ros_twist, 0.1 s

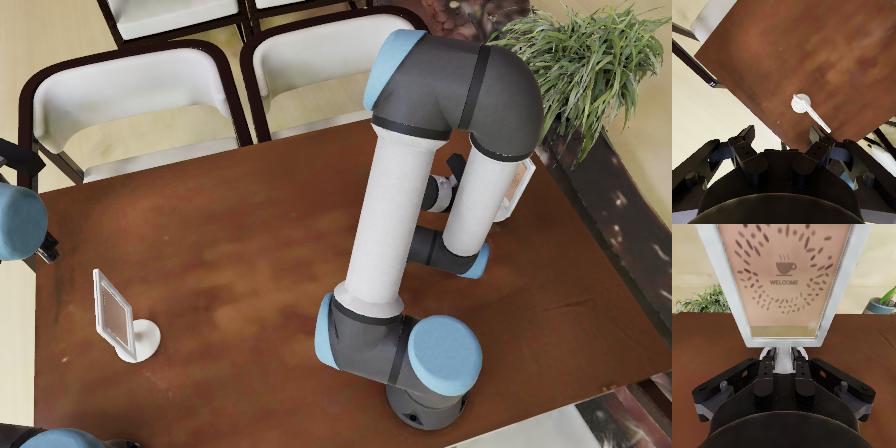R 335 -571 51, 0 -86 -51, -100 -1 0, 23. L 321 285 303, -2 0 -100, -68 -74 2, 85. Camera -188 -54 976, 51 -16 -84, -29 -96 0

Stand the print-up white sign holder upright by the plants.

right_twist: {linear: {x: 0.002, y: -0.001, z: -0.013}, angular: {x: 0.00, y: 0.00, z: 0.00}}
right_gripper: {position: 0.000}
left_twist: {linear: {x: 0.000, y: 0.000, z: 0.000}, angular: {x: 0.00, y: 0.00, z: 0.00}}
left_gripper: {position: 0.085}
